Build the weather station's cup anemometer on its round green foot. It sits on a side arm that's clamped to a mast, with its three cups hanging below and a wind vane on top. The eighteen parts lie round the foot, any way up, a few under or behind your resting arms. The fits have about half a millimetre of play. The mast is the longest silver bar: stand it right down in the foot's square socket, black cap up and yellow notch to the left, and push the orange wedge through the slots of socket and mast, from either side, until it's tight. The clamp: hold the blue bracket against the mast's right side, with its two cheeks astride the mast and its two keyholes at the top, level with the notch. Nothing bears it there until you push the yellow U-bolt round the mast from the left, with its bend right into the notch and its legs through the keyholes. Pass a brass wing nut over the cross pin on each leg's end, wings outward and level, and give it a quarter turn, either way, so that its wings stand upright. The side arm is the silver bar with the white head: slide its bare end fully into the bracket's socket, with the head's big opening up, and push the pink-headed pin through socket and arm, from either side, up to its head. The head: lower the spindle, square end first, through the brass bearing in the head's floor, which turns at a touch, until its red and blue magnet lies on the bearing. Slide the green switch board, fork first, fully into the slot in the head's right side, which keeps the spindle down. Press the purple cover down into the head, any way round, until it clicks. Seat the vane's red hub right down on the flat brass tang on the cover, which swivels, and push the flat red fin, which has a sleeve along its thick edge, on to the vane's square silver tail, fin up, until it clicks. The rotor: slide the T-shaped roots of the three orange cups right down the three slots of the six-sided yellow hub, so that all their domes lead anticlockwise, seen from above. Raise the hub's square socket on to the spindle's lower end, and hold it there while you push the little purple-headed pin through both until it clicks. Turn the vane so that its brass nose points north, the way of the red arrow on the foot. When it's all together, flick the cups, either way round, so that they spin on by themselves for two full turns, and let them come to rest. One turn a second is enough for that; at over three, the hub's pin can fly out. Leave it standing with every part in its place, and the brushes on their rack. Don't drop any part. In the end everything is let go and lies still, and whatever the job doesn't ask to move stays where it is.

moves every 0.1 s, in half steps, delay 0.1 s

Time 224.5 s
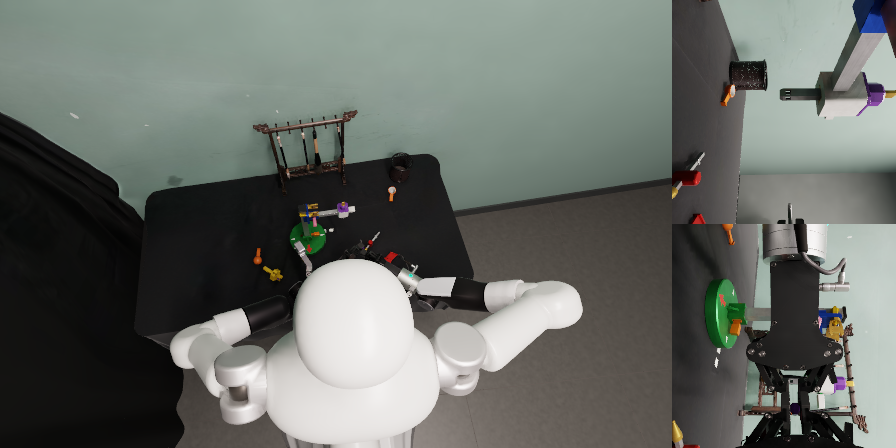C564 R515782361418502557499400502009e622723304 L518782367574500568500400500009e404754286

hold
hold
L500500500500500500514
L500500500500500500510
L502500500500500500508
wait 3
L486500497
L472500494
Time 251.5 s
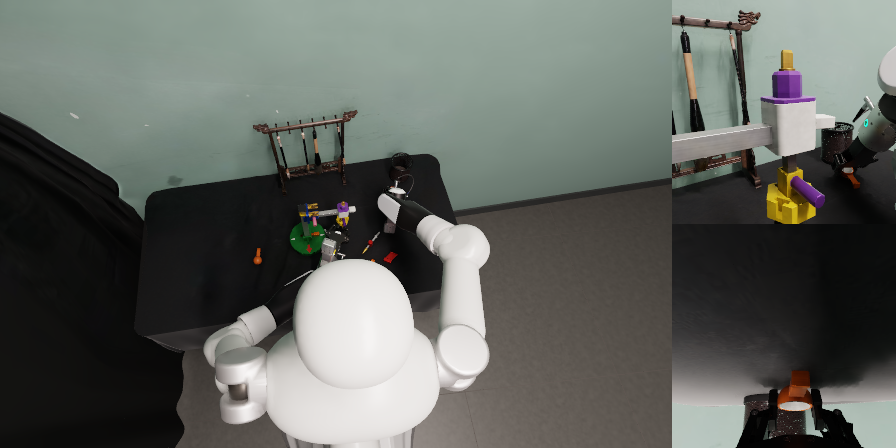C564 R552815442510576564401500515031e574721338 L502795395533505594594503467015e422765287

hold
R496480494
R497458488
R493434483501498508490
R484426475499498518490
R462440471496496536490
R445454476493492550490
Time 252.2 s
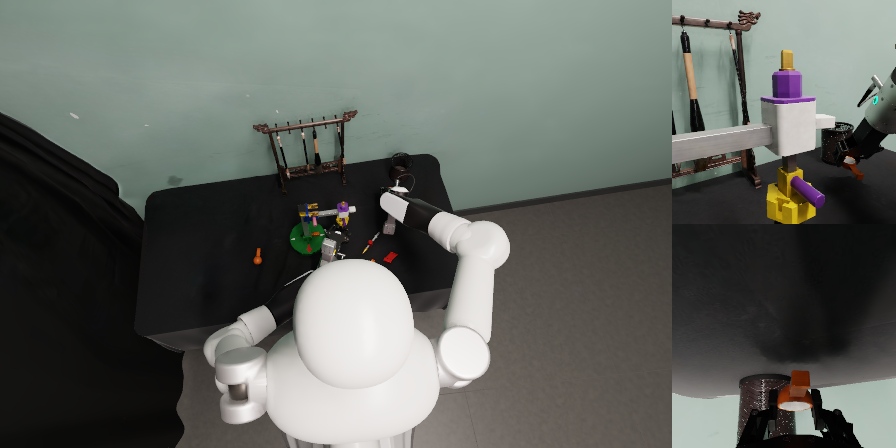C564 R547805435501578562401491512031e584714337 L502795395533505594594503467015e422765287

R444464474490492553490
R443462476492494554490
R441464476492494554490
R444470472490492553490
R444470472488492553490
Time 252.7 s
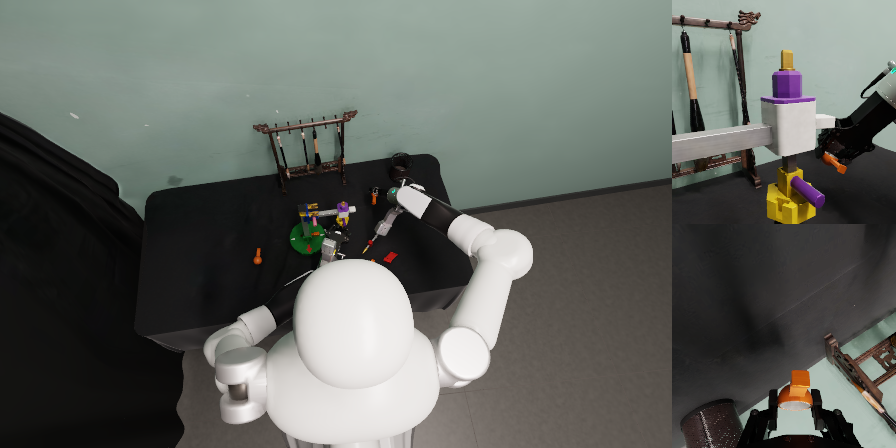C564 R530797428458573554416447507031e595713332 L502795395533505594594503467015e422765287

R446470474488494553490
R447470478490494551490
R447474476490494551490
R446474474490494553490e495548492
R442474472490492553490
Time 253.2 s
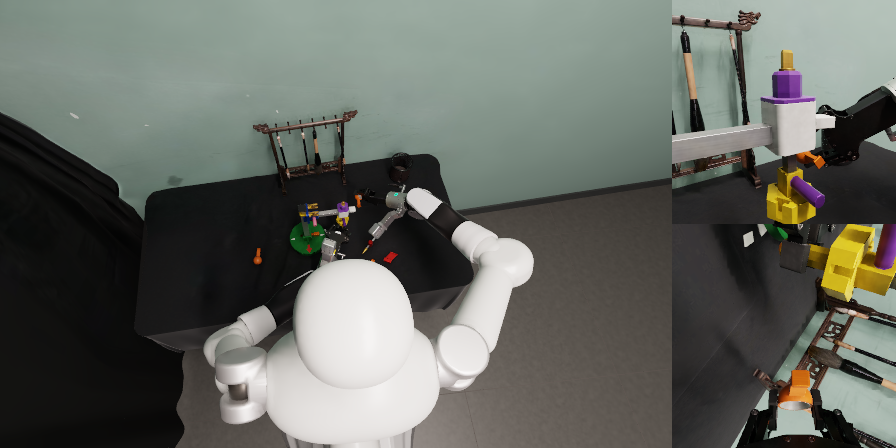C564 R513789420423548542450414508031e597720330 L502795395533505594594503467015e422765287

R442476472488492553490
R440476474488492551490
R449482479491494543490
R457486481494494536490
R477502488497498522490
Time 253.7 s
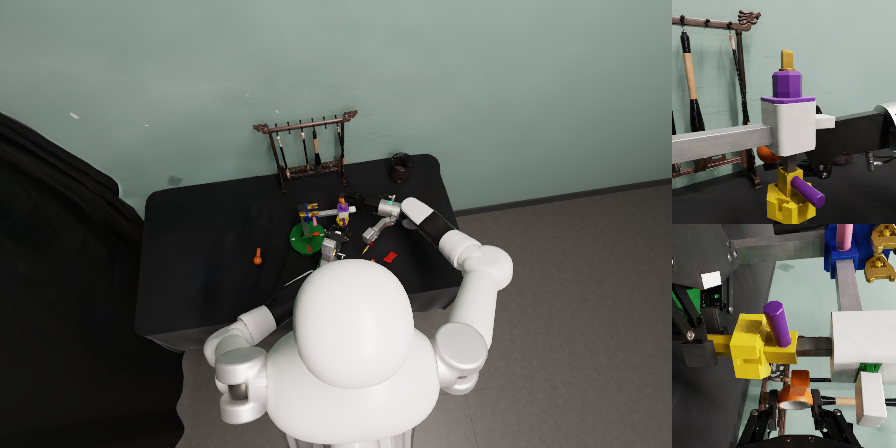C564 R498782412406512532492401514031e590732330 L502795395533505594594503467015e422765287

R489516491497500510490
R500512498
R502502502
R504498506
R504496506
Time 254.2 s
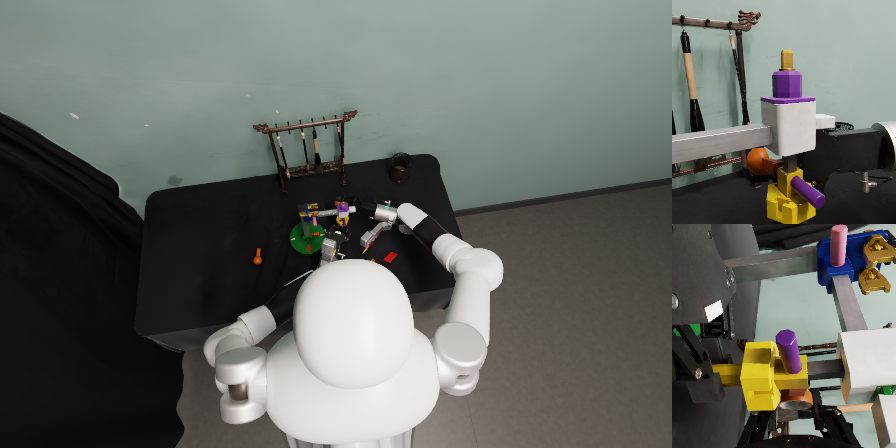C564 R495784410405506531499401516031e586736329 L502795395533505594594503467015e422765287

R502496504
R502496504
R502498502
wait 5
R502502500504500498490
R504504502508500497490
R502504500
R502504500
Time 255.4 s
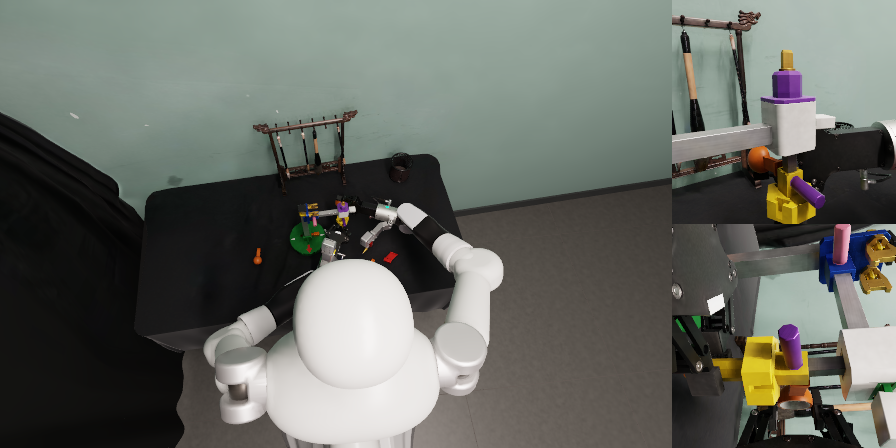C564 R496783411405506532499401513031e586736329 L502795395533505594594503467015e422765287

hold
hold
R500506498
R498508496
R498508498
R498504498
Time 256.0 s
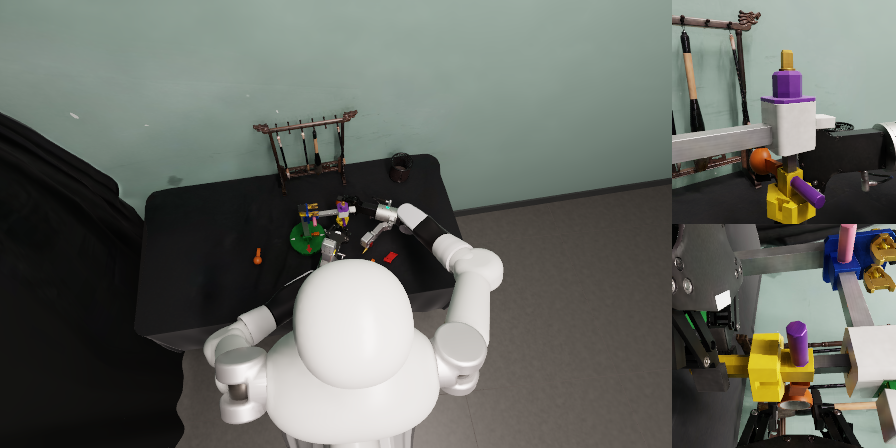C564 R496784411406506532498401512031e586736329 L502795395533505594594503467015e422765287

hold
hold
R498506496
R498510496498498500490
R498510496
R498506500
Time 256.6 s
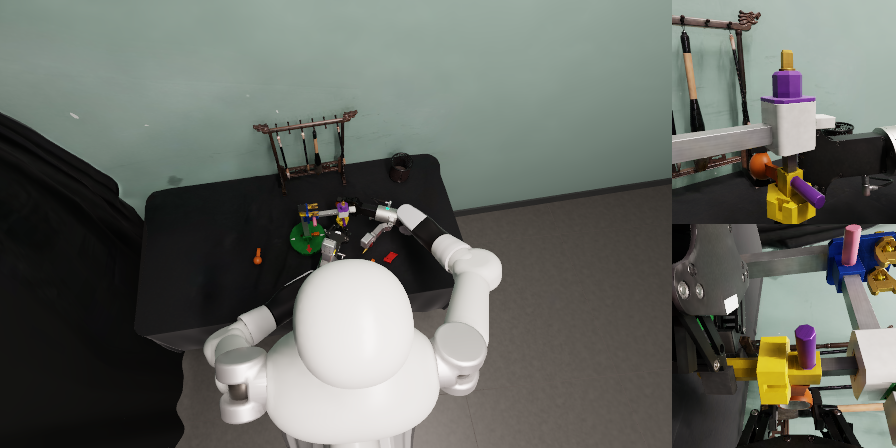C564 R496785410405506531498401513031e586737329 L502795395533505594594503467015e422765287

R500508500
R500508500
R500506498
hold
hold
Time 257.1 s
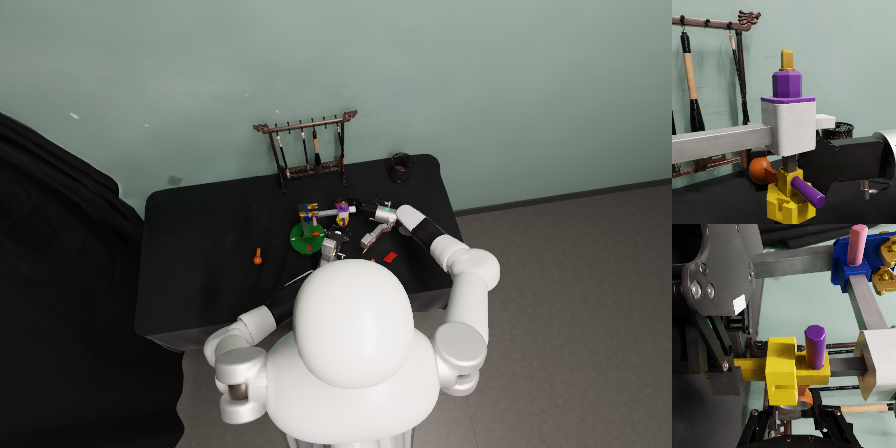C564 R496786410405506531498401513031e585737329 L502795395533505594594503467015e422765287

hold
R500502500504502502490
R500504498506502502490
R500508498510500501490
R500508498514500501490
R500510498510500503490
R500510498508500503490
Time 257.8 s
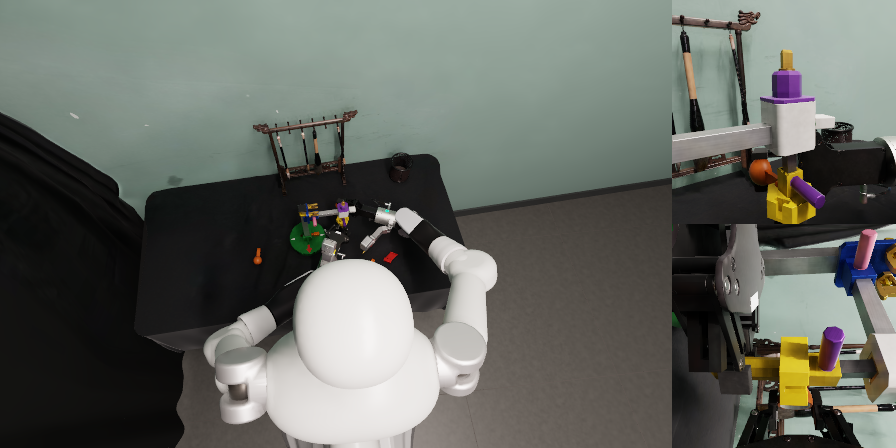C564 R496787410405501532500400505031e583739329 L502795395533505594594503467015e422765287

R500510498
R500506498
R500506498
R500506498
R500506498
R500504498
R500504498
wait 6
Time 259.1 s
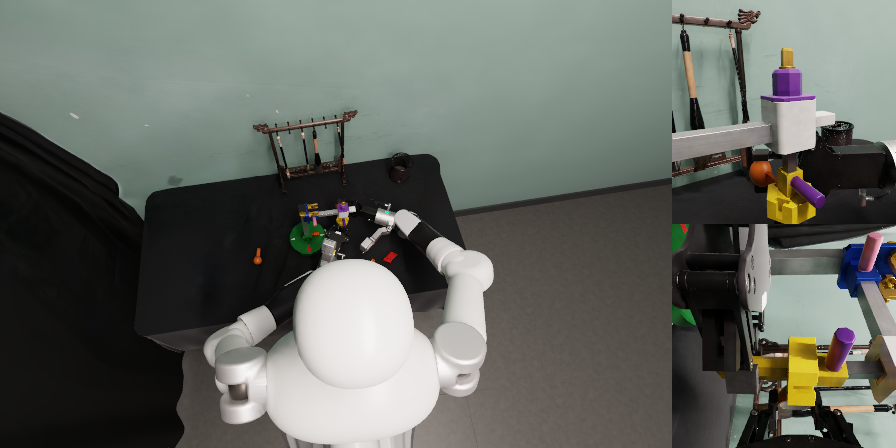C564 R496787410405499533501400502031e581740329 L502796395533505594594503467015e422765287

R500504498
R500506498
R500508498
R500510496500502498490
R500510496
R500510496
R500510496
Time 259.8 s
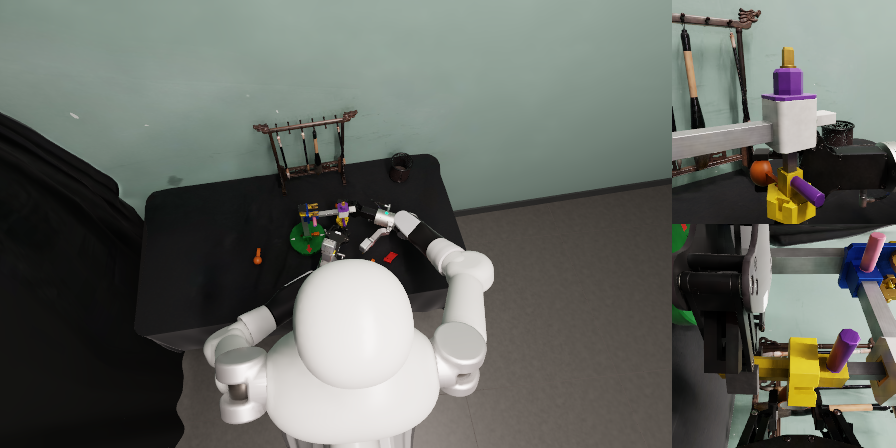C564 R496788410406499534502400501031e582740329 L501796395532505594595503467015e422765287

R500510496
R500510496
R500510496
R500510496
R500510496
R500510496
R500510496
R500510496
R500510496
R500510496
R500506498
R498502498498500500490
R498502498498500500514
R498502498500498500510
R498502498500498500508
L498506500
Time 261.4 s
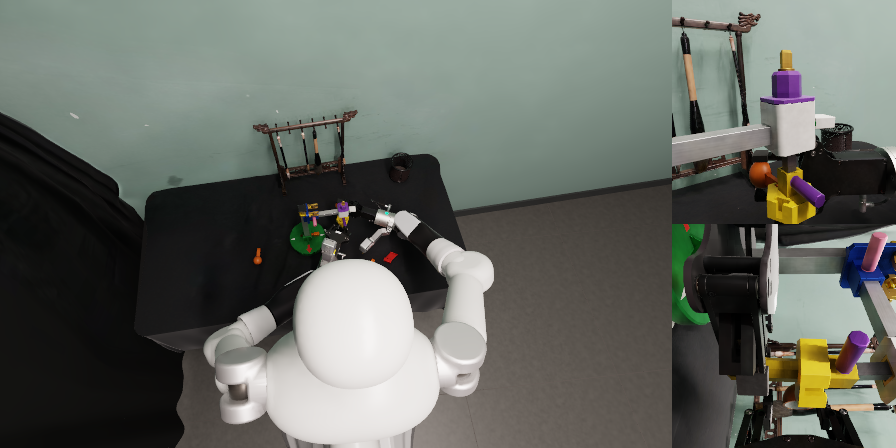C564 R496788410406499533501400501041e582741329 L502795395533505594594503467014e422765287

L498506500
L498506500
R513500493 L498506498
R527500490 L500506498
R551500487 L500506498500498502514
R567498489 L500506498500498502508
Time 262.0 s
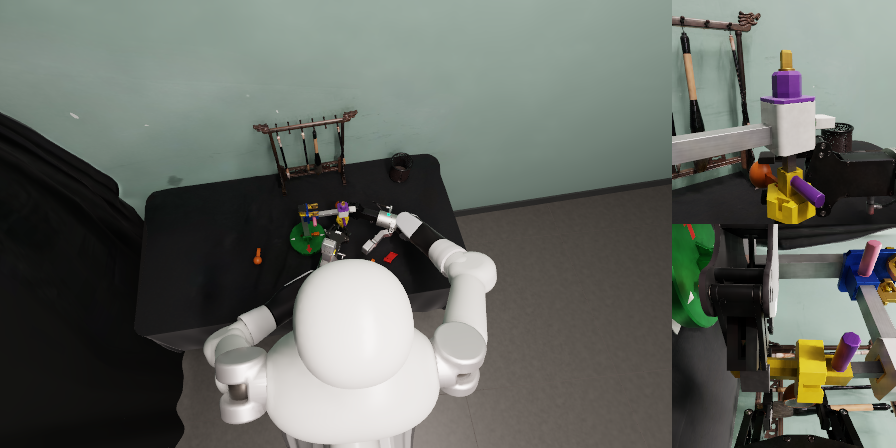C564 R499789407405500532501400502041e584740328 L502795395532504595595503467015e422765287

R570492499 L497506486498500500506
R558488508 L492508477
R547488511 L488512477
R539488513 L491514479
R527488512 L493512485
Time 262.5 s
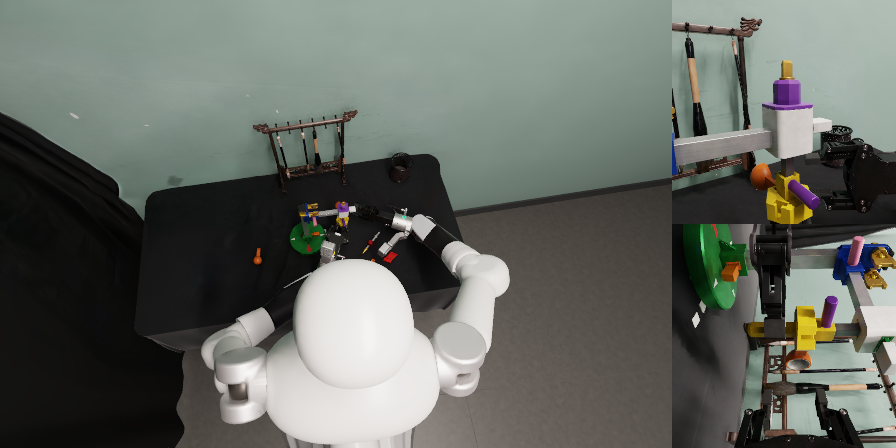C564 R512790406405500532501400503041e591739326 L501794393532504595595502468022e421765285

R523488512 L493512483
R521488509 L491510479
R521488509 L492512477
R519488509 L491512481
R519488509 L491514481
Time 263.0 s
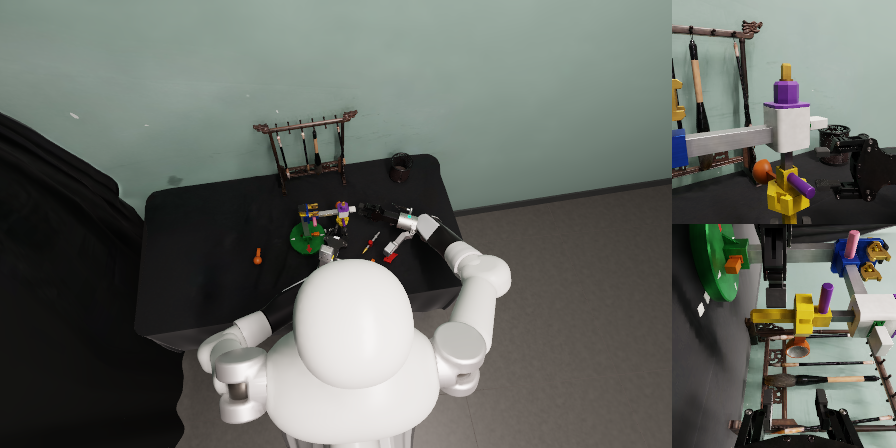C564 R516790406405500532501400503041e592739325 L500793389532504595595502468022e419765283

R519488511 L491512481
R517488509 L493512483
R511488509 L495512490
R507488509 L497512492
R505488508 L496512494
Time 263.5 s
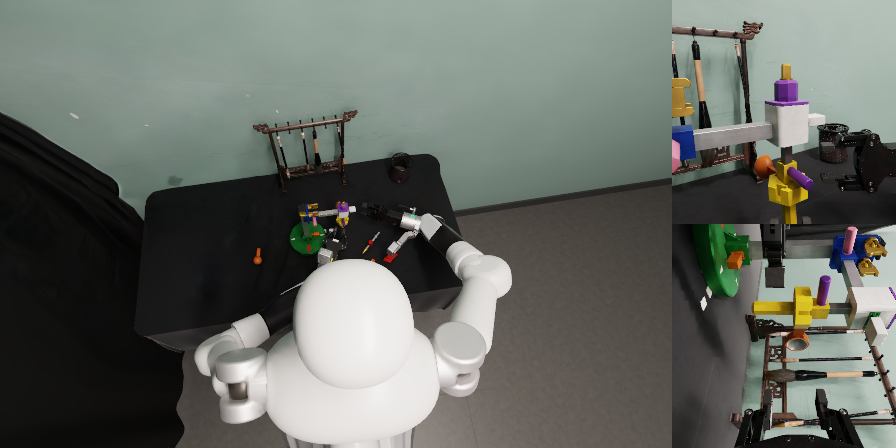C564 R519790406405500532500400503041e592739325 L499793387532504595595502468022e417764282

R503488508 L496512496
R502488506 L496512496
R502488506 L496512496
R502490506 L496510496
R502492506 L498506498
R502496504
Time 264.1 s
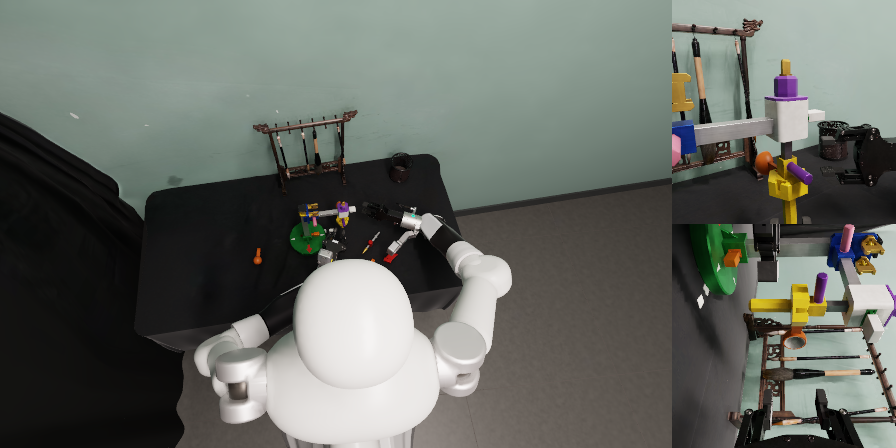C564 R520789407406500533501400502041e592739325 L499794386532505595595502468022e417764281

hold
hold
hold
L479504491496498502518
L457506483492496501518
L438508476490494501512
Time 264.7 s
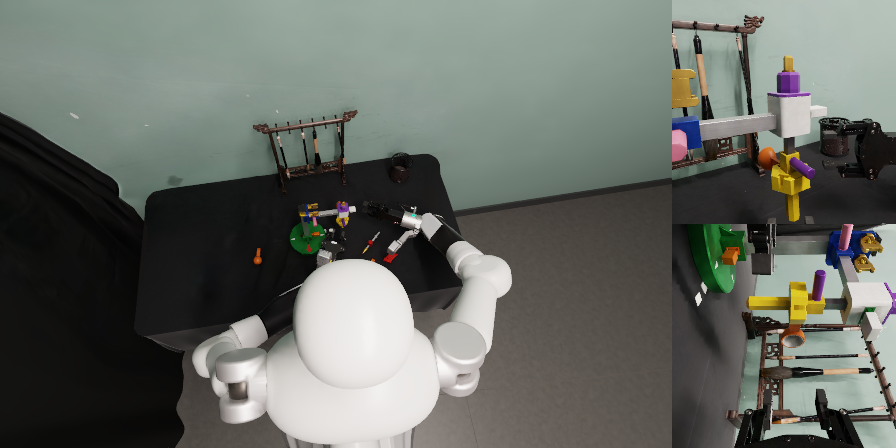C564 R520789407406499533501400502041e592739325 L496795385531507595595503468032e415764280

L432508473490492501500
L434510473490492503500
L436510474490494501500
L434508473490494501500
L434508473490492501500
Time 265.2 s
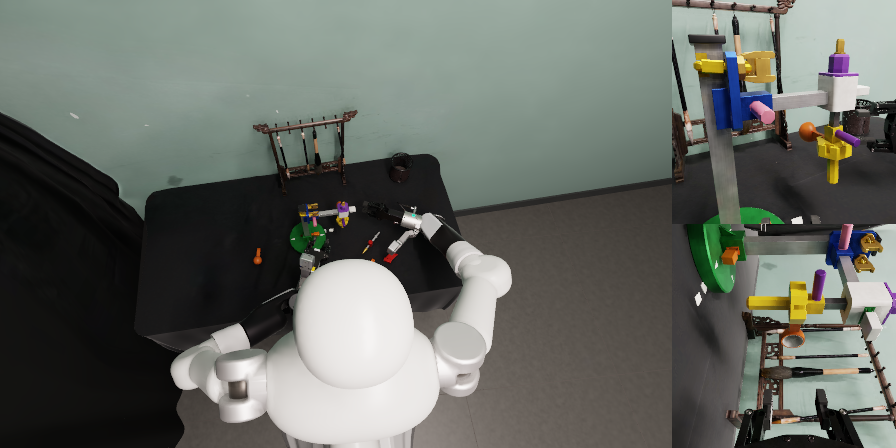C564 R520789407406499533501400502041e592739325 L480798378525516595597501474039e404758273

L434508473490492501500
L434508473490494503500
L434508473490494503500e459460483
L434508473490492501500
L434506473490492501500
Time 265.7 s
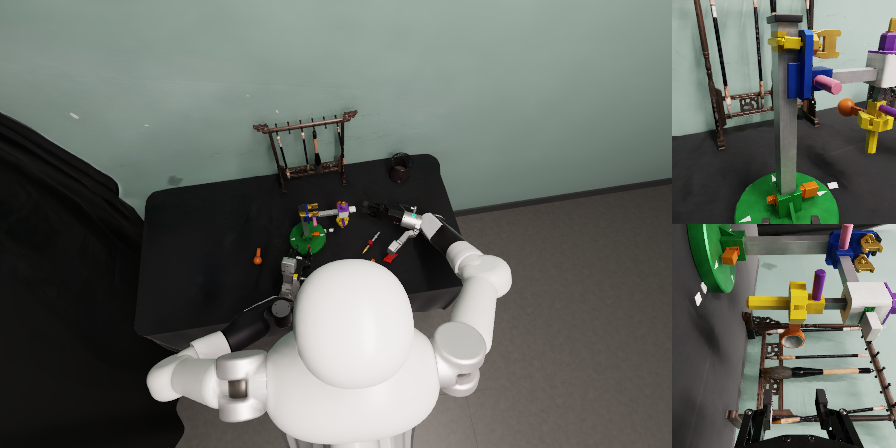C564 R520789407406499533501400502041e592739325 L463801371519526595598501480039e393750267

L436506474490494501500
L434506473490494501500
L432506473490492501500
L436506474490492501500
L436506474490494501500
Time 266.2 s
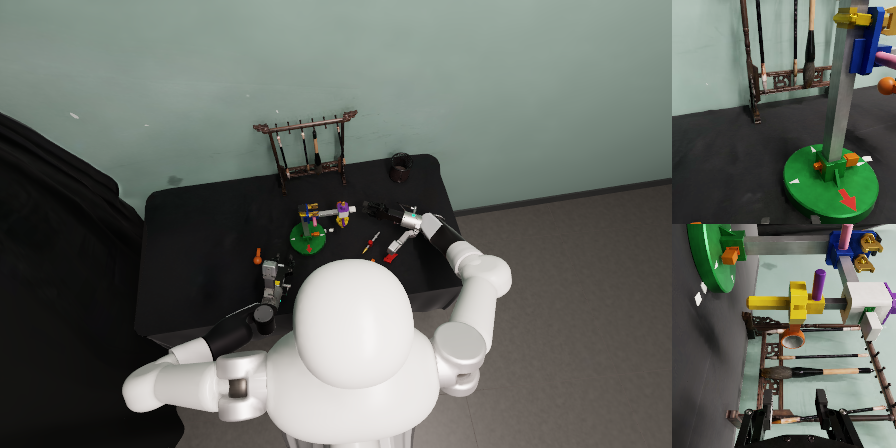C564 R520789407406499533501400502041e592739325 L447804365512536593599501487039e385740261

L434506473490494501500
L436506476490494503500
L441506476492494501500
L449504481492494501500
L457504483494496502500
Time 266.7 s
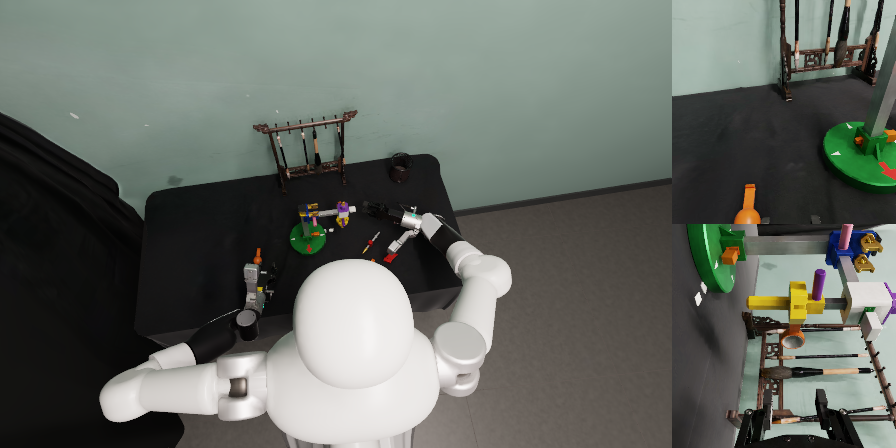C564 R520789407406499533501400502041e592739325 L431806358506544589600501493039e380729257

L467502488496498500500
L473502488496498500500
L478500493496498502500
L484500495
L486500495498498500500
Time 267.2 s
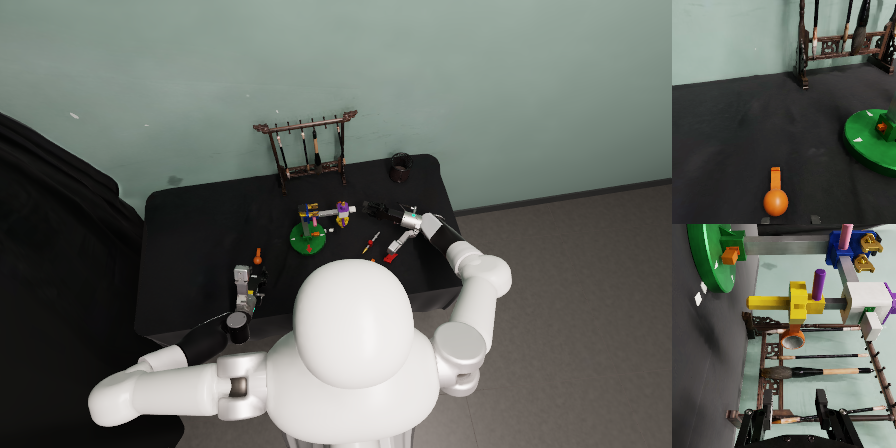C564 R520789407406499533501400502041e592739325 L423807355504548587600502495039e378723256

L484500495
L486500495
L488500495498498500500
L488500497
L496498500
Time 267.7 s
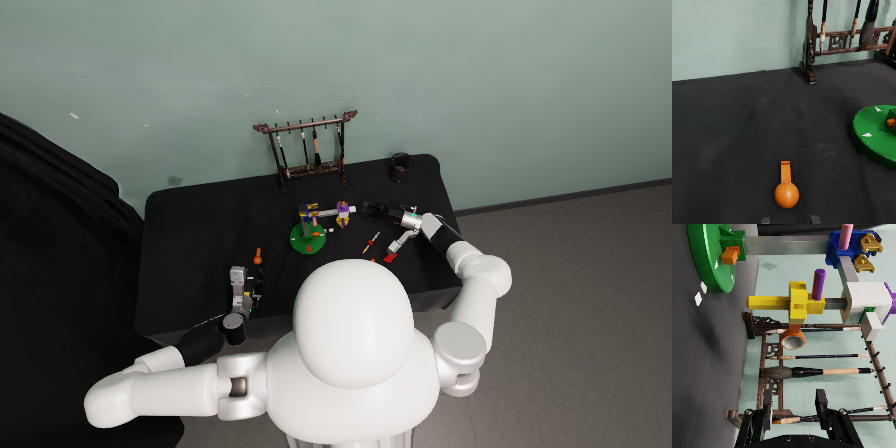C564 R520789407406499533501400502041e592739325 L420808353502550587600502496039e378721255

hold
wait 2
L501506518
L502516534500500498500
L503520544
L505518542502500496500
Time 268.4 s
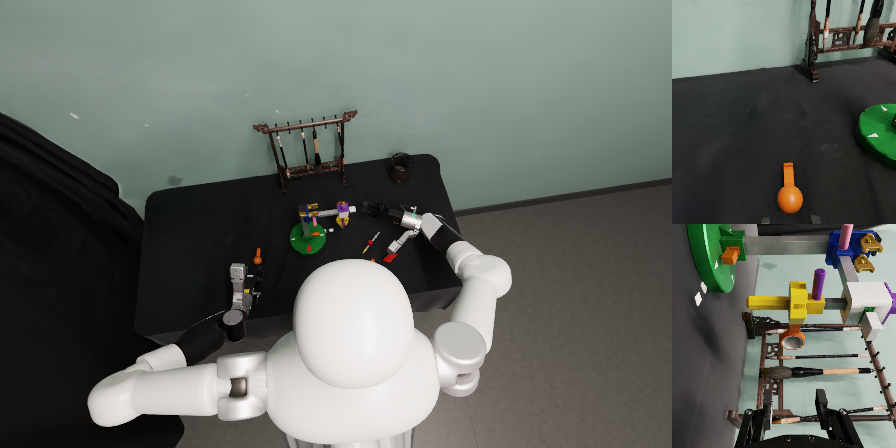C564 R520789407406499533501400502041e592739325 L419810357502551586600502496039e378724256

L506516536
L502510524
L503508520
L503508520
L503508518
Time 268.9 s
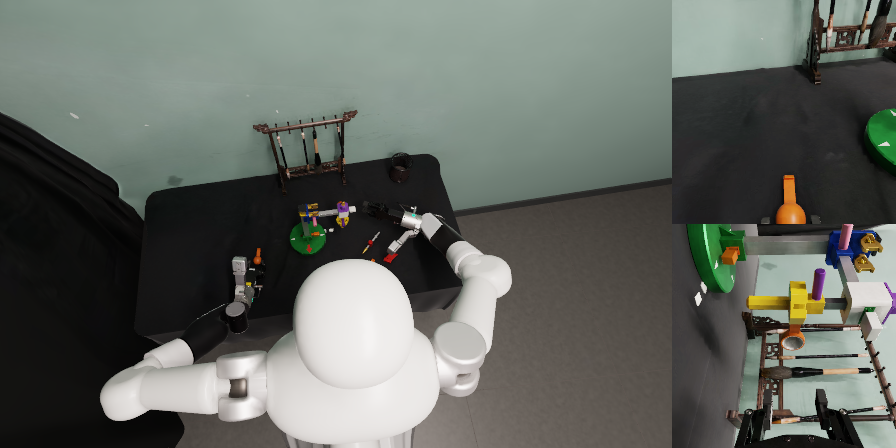C564 R520789407406499533501400502041e592739325 L420814364503550587600501496039e380730259

L503504514
L503504512
L503504514
L503506516
L503506514
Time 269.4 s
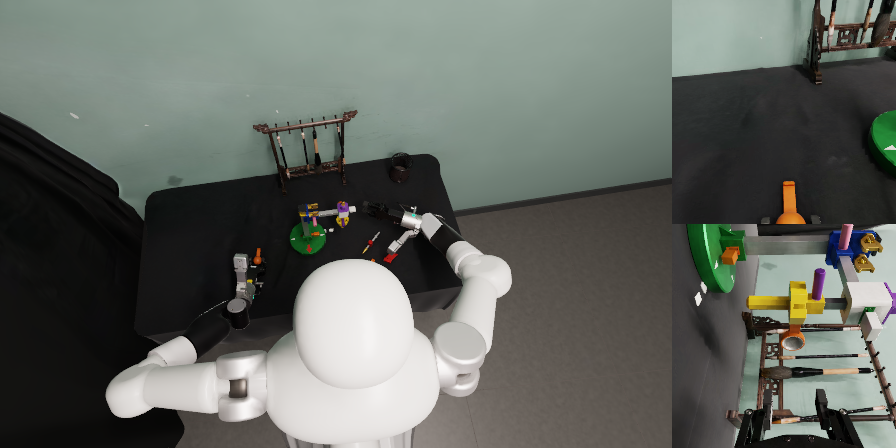C564 R520789407406499533501400502041e592739325 L420815367503550587600501496039e381732260

L503502508500500498460
L502498504500500500460
L502498504500500500470
L502498504500500500470
L502498502500500500470
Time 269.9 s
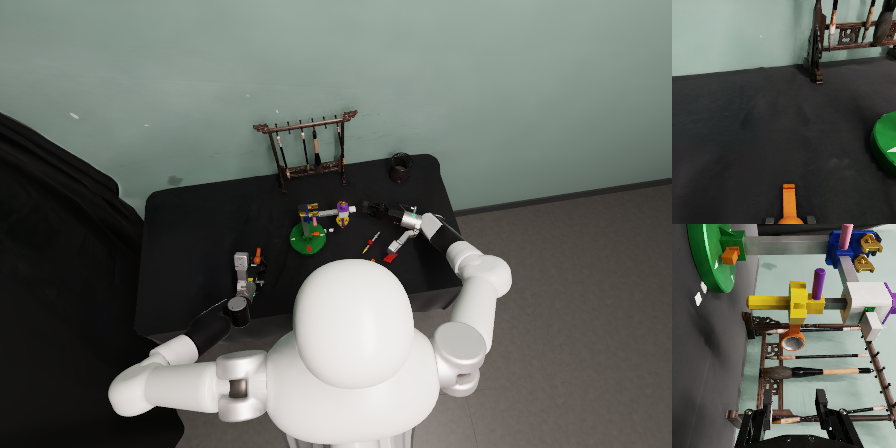C564 R520789407406499533501400502041e592738325 L420816368503550586600500496031e382733261

hold
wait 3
R496490494489504507489 L501478492
R493482487479508513489 L499456484
R490478477466510522493 L494452472
R488478471456514529500 L495458462
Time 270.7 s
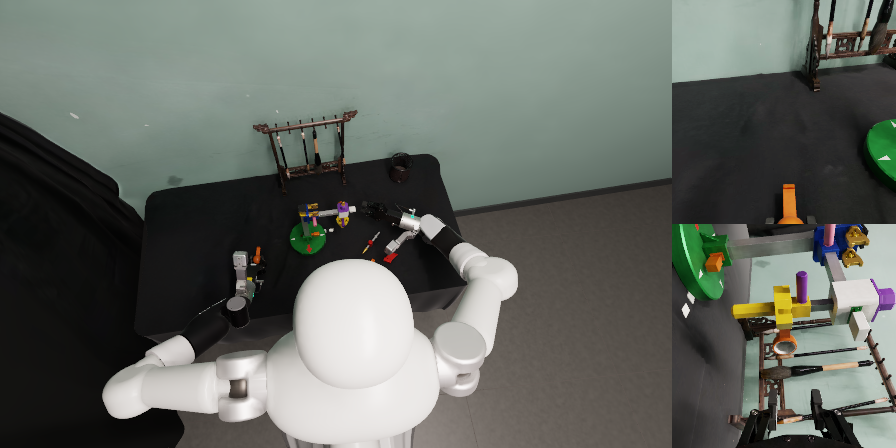C564 R518786406407497537509401512031e596738323 L421810366503550587600500496031e380730260

R484486465452514531500 L496478474
R484490465454514531500 L495494490
R482496465454514531500 L496502498
R482502465452514531500
R482510465452514531500
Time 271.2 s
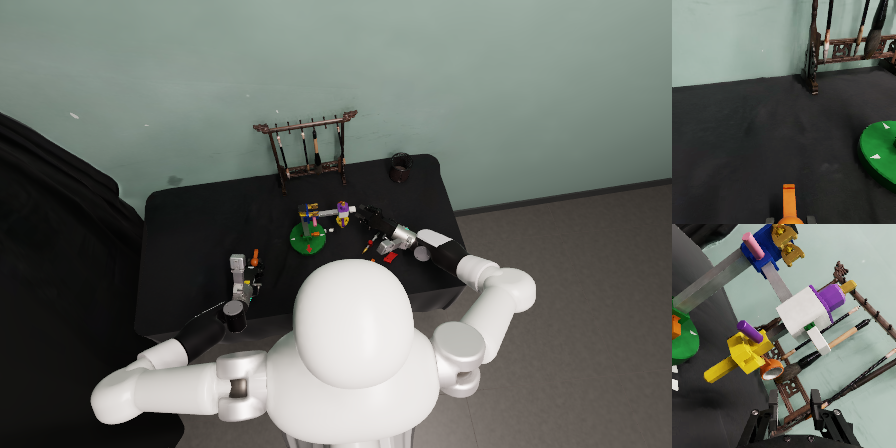C564 R514783400416490553539421548030e606737316 L420806363503550587600500496031e378724258

R482514465452514531500
R482520463452514531500
R482524465454514531500
R480532465452514531500
R478536464452514531500e500528476
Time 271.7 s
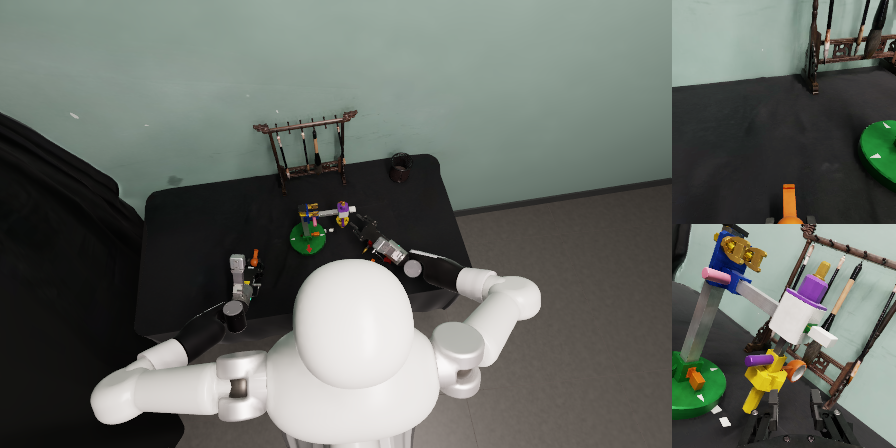C564 R511787393427494569565462566030e608740312 L420806362503550586600500496031e378724257

R476538464456512529500e496530478
R480542467460510527500
R486532475473506518500
R489520483483504511500
R495508492492502503500
